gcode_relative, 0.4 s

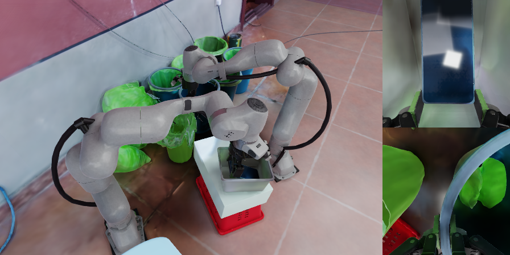R 401 -106 305, -2 1 -100, 71 -71 -2, 15. L -157 -11 417, 5 10 -99, -91 41 -1, 74. Camera -581 374 1236, 62 -30 -72, -44 -90 0

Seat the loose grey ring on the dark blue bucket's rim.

T1 G91 G1 X0.0 Y0.0 Z0.0 A0.0 B0.0 C0.0 S0.0
T2 G91 G1 X0.4 Y0.1 Z0.0 A0.0 B0.0 C0.0 S33.7
